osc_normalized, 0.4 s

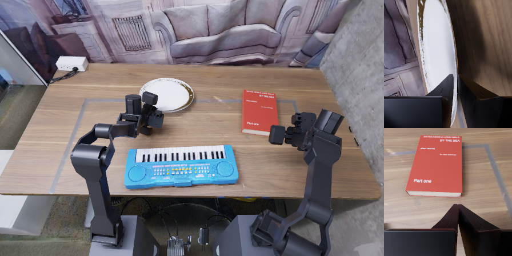R 309 -364 178, 72 -6 -69, -10 -99 -2, 0. L 508 148 55, 78 -34 -52, -47 20 -86, 4. Camera -114 10 822, 56 -3 -83, -1 -100 3

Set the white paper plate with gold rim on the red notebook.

[0.000, 0.000, 0.000, 0.000, 0.000, 0.000, 0.99, -0.003, 0.002, 0.109, -0.041, -0.071, 0.000, 1.00]
